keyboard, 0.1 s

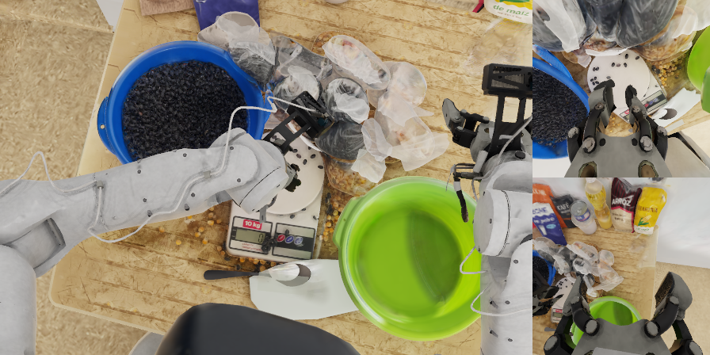R 316 973 297, 7 60 79, 100 0 -9, 120. L 32 1175 254, 25 94 24, 69 0 -73, 17. Camera 1277, 0 98 19, 100 0 0

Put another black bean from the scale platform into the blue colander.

L> d4 f5 s1
